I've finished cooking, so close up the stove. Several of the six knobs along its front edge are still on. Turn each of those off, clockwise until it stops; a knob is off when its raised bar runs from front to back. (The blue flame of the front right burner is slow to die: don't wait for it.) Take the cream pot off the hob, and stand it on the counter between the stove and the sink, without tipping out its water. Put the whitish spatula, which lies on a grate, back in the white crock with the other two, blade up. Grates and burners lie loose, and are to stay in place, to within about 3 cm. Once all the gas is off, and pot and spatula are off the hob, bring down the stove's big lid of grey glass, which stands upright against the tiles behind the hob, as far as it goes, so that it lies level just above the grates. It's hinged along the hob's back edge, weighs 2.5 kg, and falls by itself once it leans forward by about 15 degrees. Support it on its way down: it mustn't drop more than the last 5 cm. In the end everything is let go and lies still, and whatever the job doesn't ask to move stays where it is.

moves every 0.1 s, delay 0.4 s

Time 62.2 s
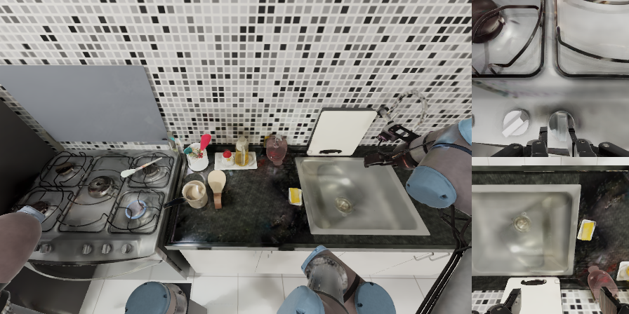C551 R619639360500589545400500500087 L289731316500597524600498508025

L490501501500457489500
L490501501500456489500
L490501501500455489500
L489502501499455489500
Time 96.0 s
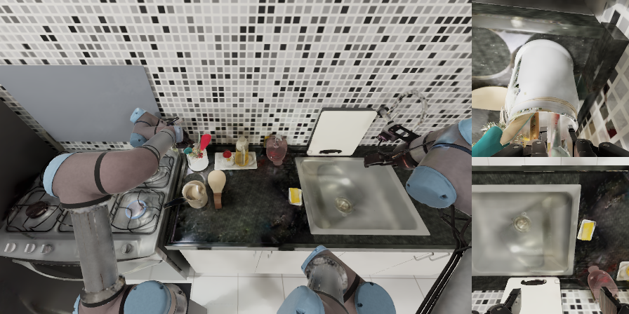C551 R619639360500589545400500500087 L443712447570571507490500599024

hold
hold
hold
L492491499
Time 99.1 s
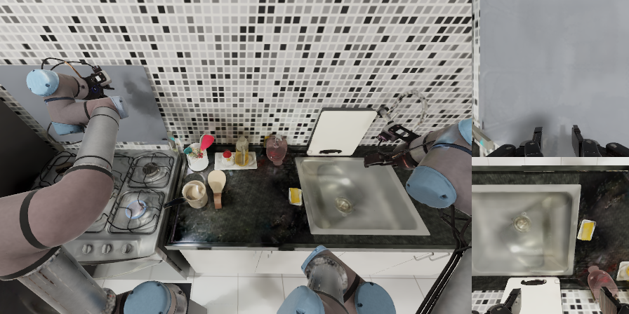C551 R619639360500589545400500500087 L363629452505562578497422562037

L472463525
L481475518
L488486512
L493494507
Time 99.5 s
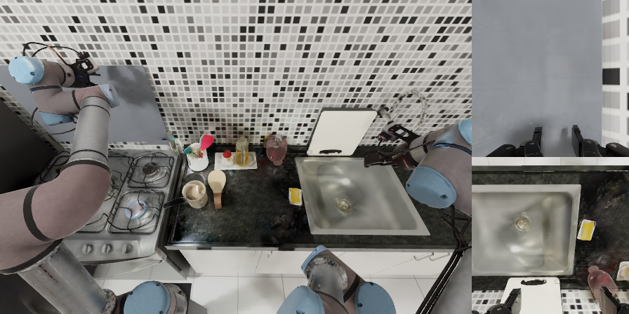C551 R619639360500589545400500500087 L354616457501558582500418558037

L496500504
L498502502
L499503501
L500503501
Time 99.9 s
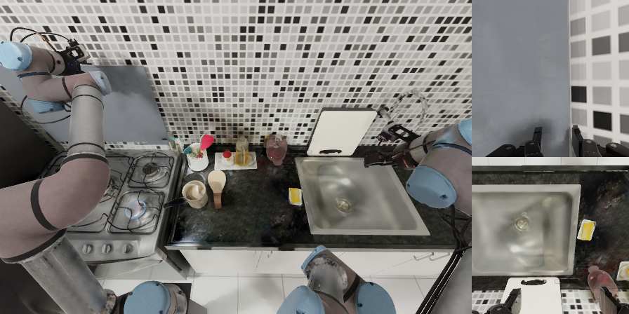C551 R619639360500589545400500500087 L349610461500557582501418557037

L500502500
hold
hold
hold
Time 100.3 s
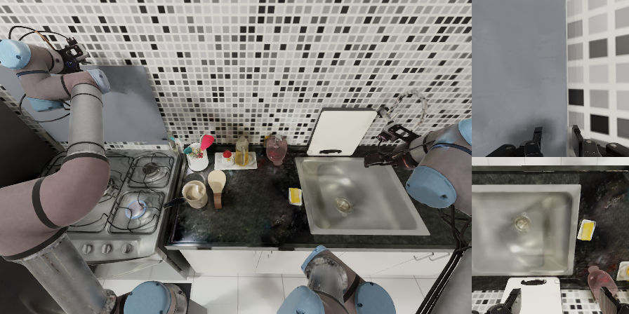C551 R619639360500589545400500500087 L349610461500557582501418557037

L501502502
L501502505
L501503508
L501504510
L501504511
L501504512
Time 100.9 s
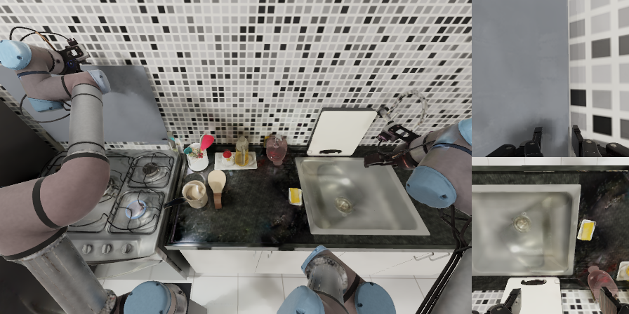C551 R619639360500589545400500500087 L349610462500557582501418557037

L501505510
L501507508
L501508505
L501509503
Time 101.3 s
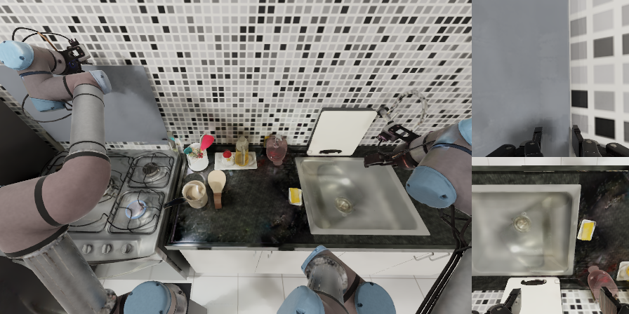C551 R619639360500589545400500500087 L349612464500557582501418557036

L501509502
L501507502
L501507501
L501507500
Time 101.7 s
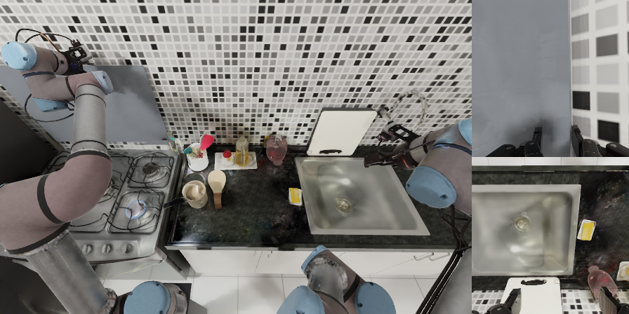C551 R619639360500589545400500500087 L348613465500557582501418557037

L501507498
L501507496
L501507494
L501507494
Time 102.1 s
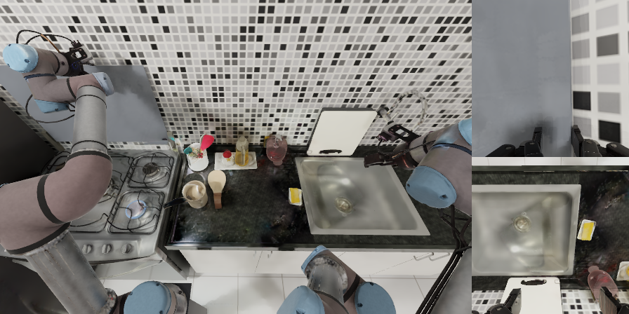C551 R619639360500589545400500500087 L348613465500556583501417556037

L501507493
L501507494
L501507494
L501507495
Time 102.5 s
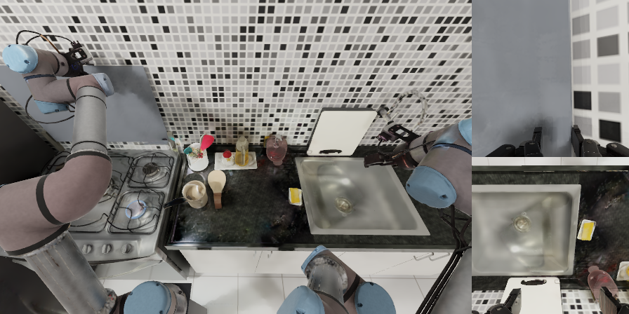C551 R619639360500589545400500500087 L348613464500556583501417556037

L501507495
L501507496
L501507496
L501507496
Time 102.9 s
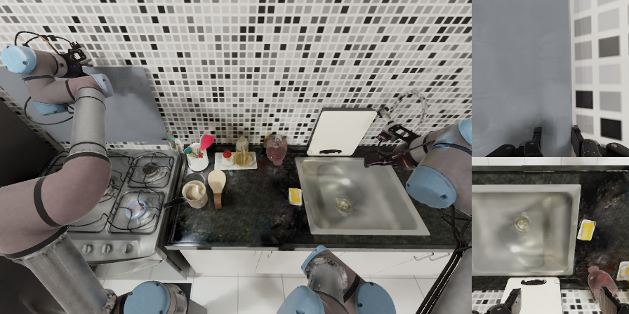C551 R619639360500589545400500500087 L348613463500556583501417556037

L501507496
L501507496
L501507496
L501507496
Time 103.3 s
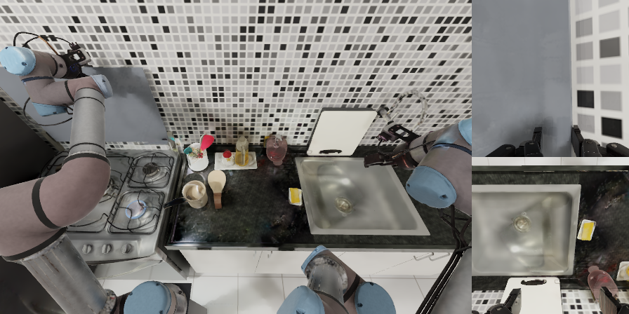C551 R619639360500589545400500500087 L348613462500556583501417556037

L501507496
L501507497
L501507497
L501507498
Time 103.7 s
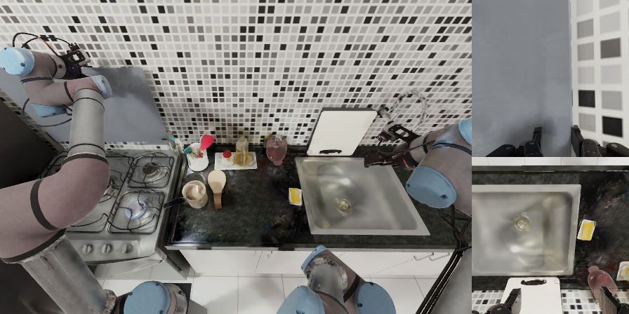C551 R619639360500589545400500500087 L348613461500556583501417556037

L501507498
L501507499
L501507500
L501507500
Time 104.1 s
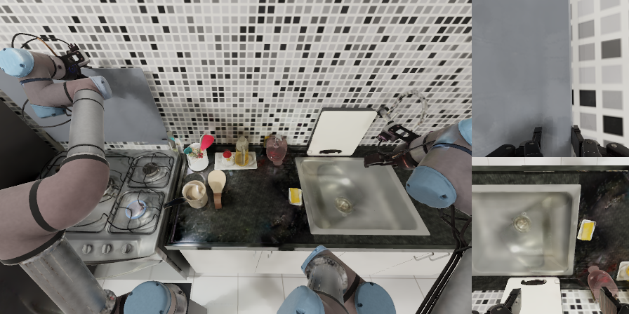C551 R619639360500589545400500500087 L348614460500556583501417556037

L501507500
L501507500
L501507500
L501507501
L501502501
L501497501
L501497501
L501497503
L501498505
L501498507
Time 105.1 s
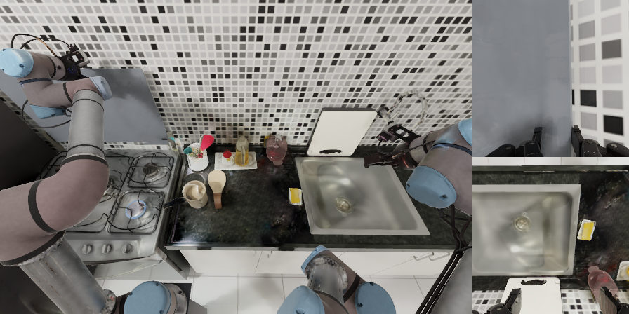C551 R619639360500589545400500500087 L348614459500556583501417556037

L502502510
L502507512
L501508505
L501507497
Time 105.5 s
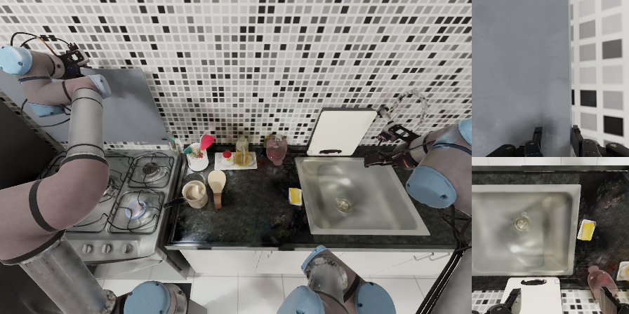C551 R619639360500589545400500500087 L348613460500557582501418557037

L501505488
L501504482
L501505478
L500505479
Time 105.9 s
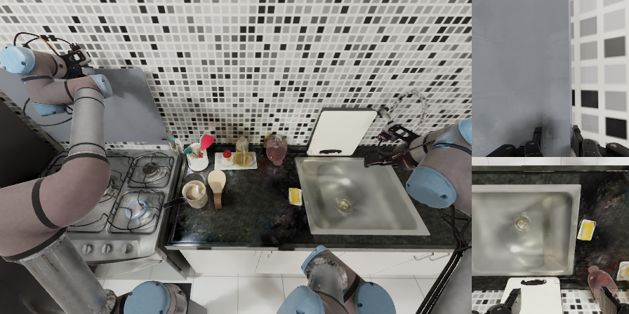C551 R619639360500589545400500500087 L348615462500557582501418557037

L500505478
L500506478
L500506477
L500507476
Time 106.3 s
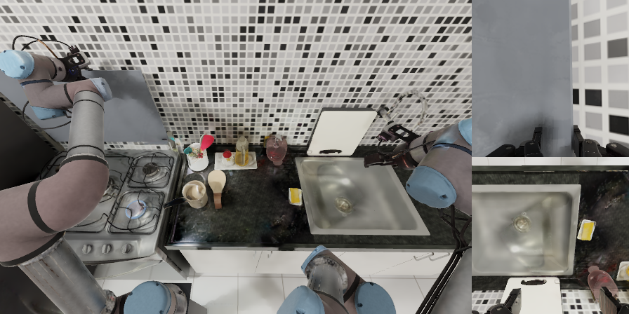C551 R619639360500589545400500500087 L349615457500557582501418557037

L500507476
L500505480
L500504480
L499504479
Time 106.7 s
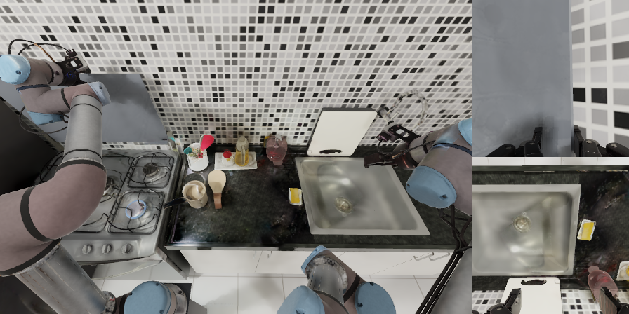C551 R619639360500589545400500500087 L349616452500557582501418557037

L499503478
L499503476
L500504476
L500503476
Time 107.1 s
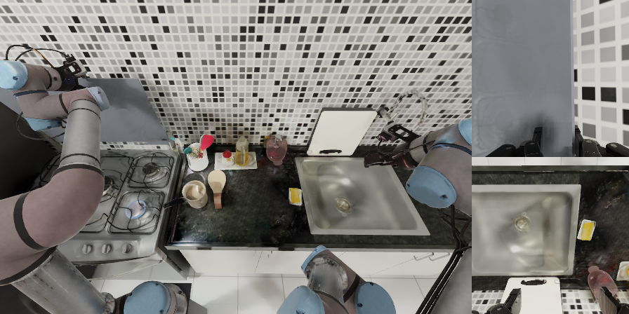C551 R619639360500589545400500500087 L349618448500557582501418557037

L500504476
L500504476
L500504476
L500504476
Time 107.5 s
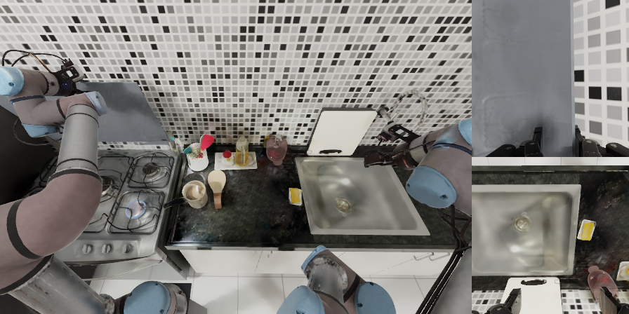C551 R619639360500589545400500500087 L349619442500557582501418557037

L500505476
L500505476
L500505477
L500505477
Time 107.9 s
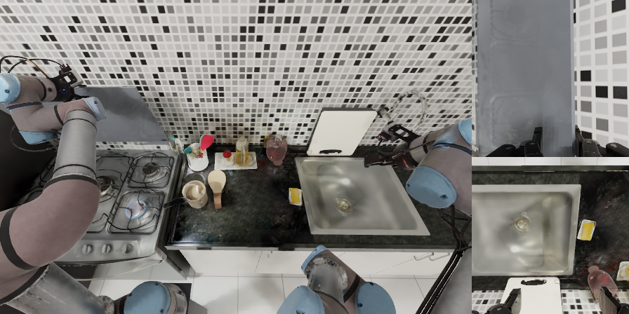C551 R619639360500589545400500500087 L349621437500557582500418557037

L500505477
L499506476
L499506476
L499506477
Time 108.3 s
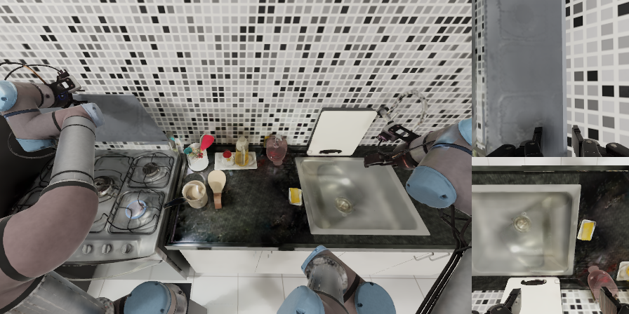C551 R619639360500589545400500500087 L349623431500557582500418557037

L500506477
L500506477
L500507477
L500507477
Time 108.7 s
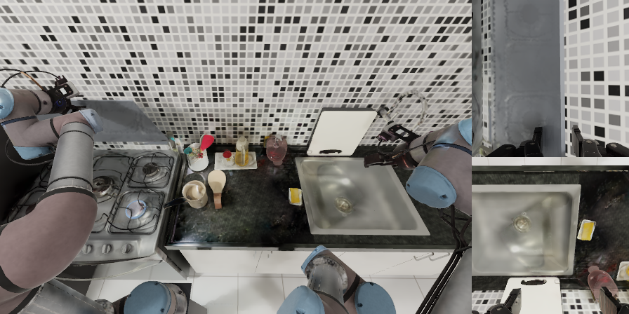C551 R619639360500589545400500500087 L349625426500557582500418557037

L500507477
L500507478
L500508479
L500508479
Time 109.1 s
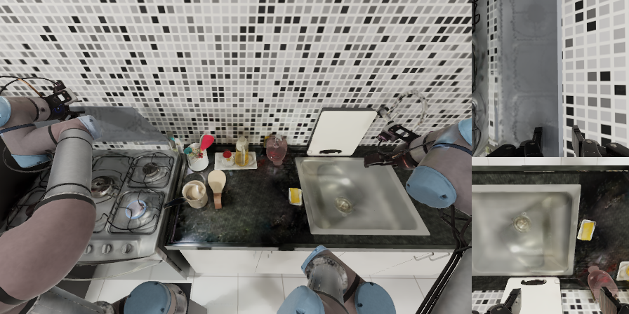C551 R619639360500589545400500500087 L349628420500558582500418558037

L500509479
L500509478
L500509478
L500509479
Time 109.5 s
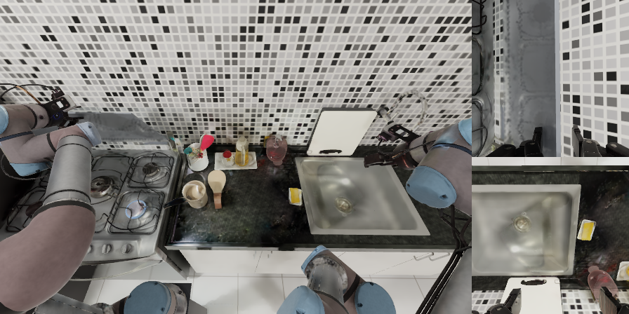C551 R619639360500589545400500500087 L349630414500558582500418558037

L500509479
L500509480
L500510480
L500510480
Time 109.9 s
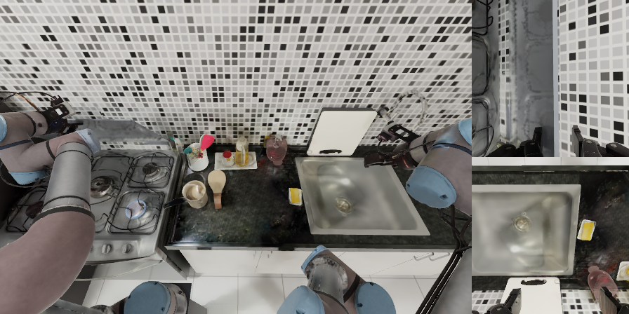C551 R619639360500589545400500500087 L349634409500558582500418558037

L500510480
L500510480
L500510480
L500511480
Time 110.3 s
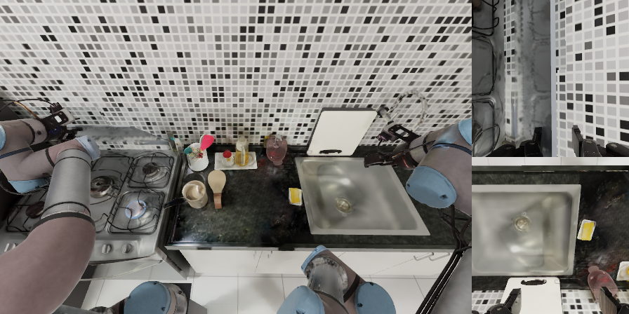C551 R619639360500589545400500500087 L349637404500558582500418558037

L500511481
L500512481
L500512481
L500511481
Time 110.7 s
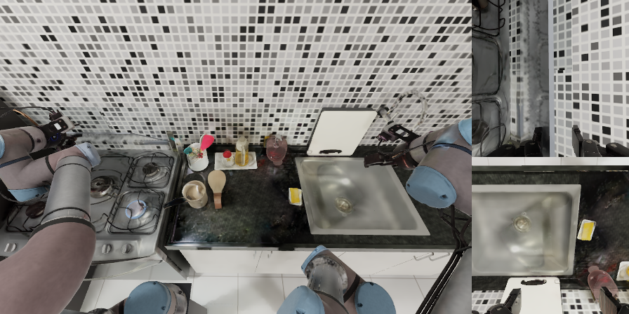C551 R619639360500589545400500500087 L349640400500558582500418558037

L500512482
L500512482
L500512482
L500513482
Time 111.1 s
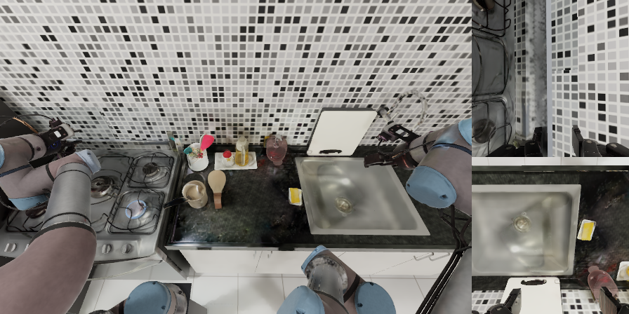C551 R619639360500589545400500500087 L349644395500558582500418558037

L500513482
L500513483
L500513483
L500513484
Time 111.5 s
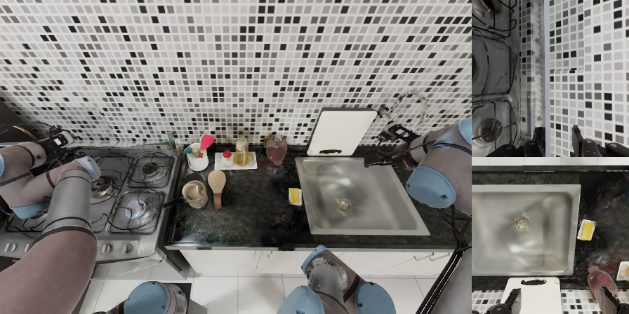C551 R619639360500589545400500500087 L349648391500558582500418558037

L500514484
L500514484
L500514484
L500514484
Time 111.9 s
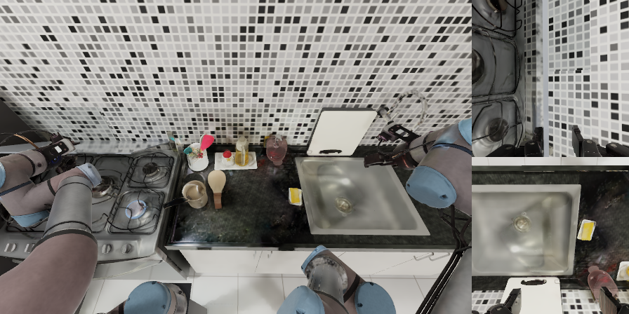C551 R619639360500589545400500500087 L349651387500558582500418558037

L500514485
L500515485
L500515486
L500516486
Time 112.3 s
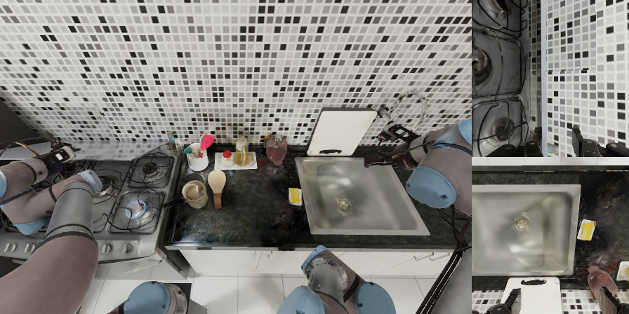C551 R619639360500589545400500500087 L349656383500558582500418558037

L500517486
L499517486
L499518487
L499518487
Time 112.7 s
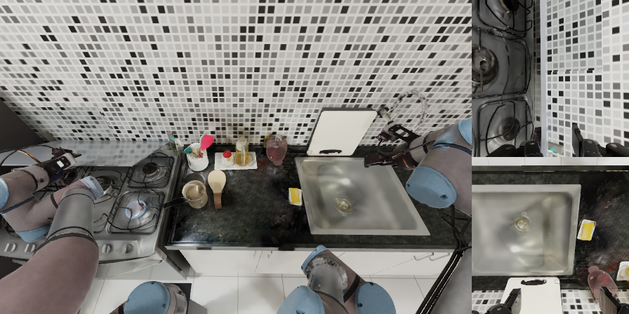C551 R619639360500589545400500500087 L349661379500558582500418558037

L499518488
L499518488
L500519488
L500518488
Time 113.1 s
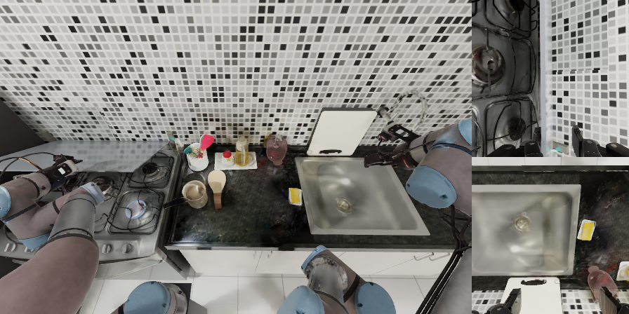C551 R619639360500589545400500500087 L349665375500557582500418557037

L500519489
L500519489
L500519489
L499520489
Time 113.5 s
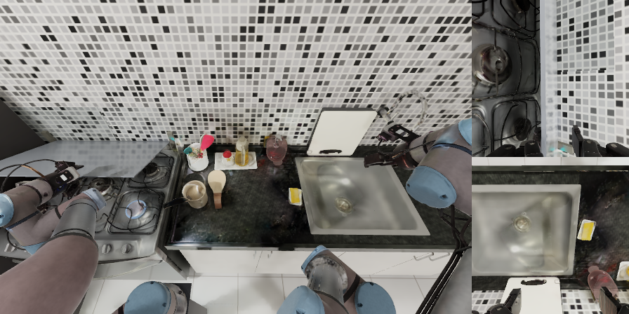C551 R619639360500589545400500500087 L349670373500557582500418557037

L499520490
L499519490
L499519491
L499520491
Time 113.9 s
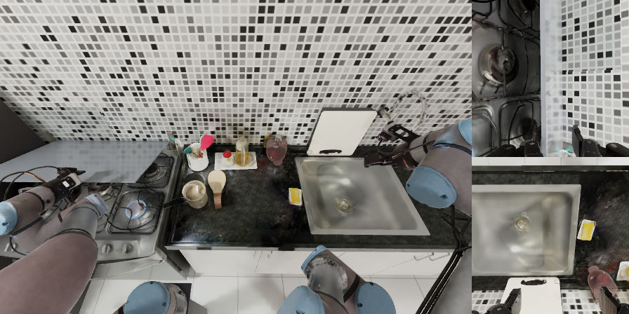C551 R619639360500589545400500500087 L349675370500557582500418557037

L499520491
L500521491
L500521491
L500520492
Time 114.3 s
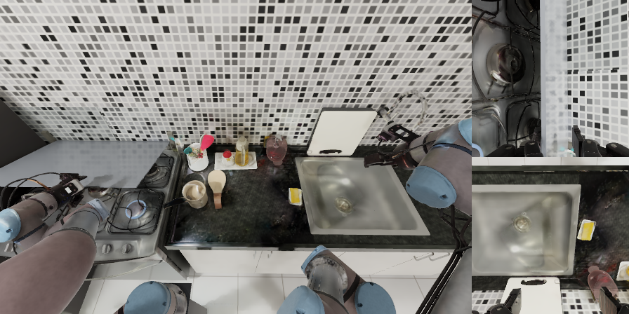C551 R619639360500589545400500500087 L349680367500557582500418557037

L500520492
L500520493
L499521493
L499521493
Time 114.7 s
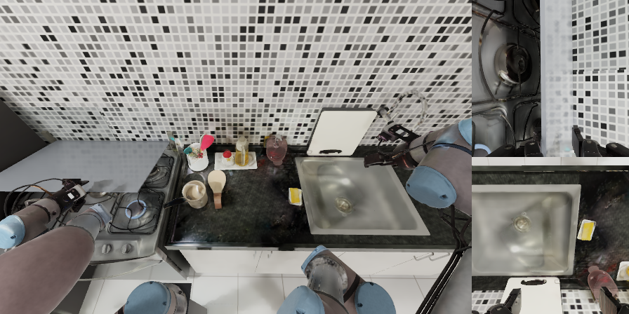C551 R619639360500589545400500500087 L349686365500557582500418557037

L499521493
L499521493
L499521493
L499521494
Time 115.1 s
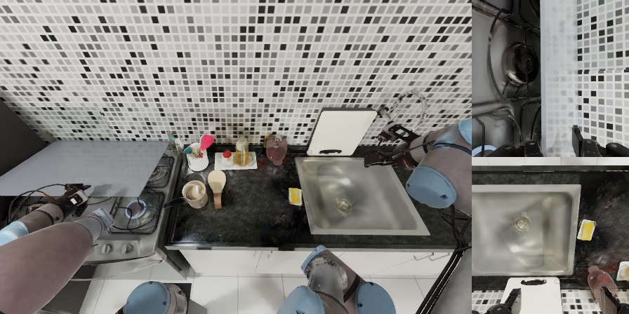C551 R619639360500589545400500500087 L349692363500557582500418557037

L500521494
L500521494
L500522494
L500520494
